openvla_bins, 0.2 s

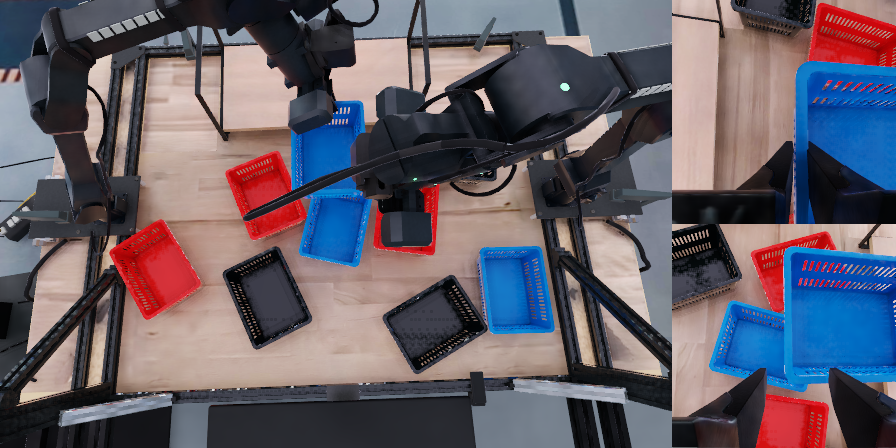R 49 -60 516, -48 9 87, -3 -100 9, 34. L -8 -192 615, 46 36 81, 4 90 -43, 5. Camera 765, -1 -25 -97

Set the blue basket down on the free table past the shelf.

128 128 128 128 128 128 107 128 129 128 128 128 128 0
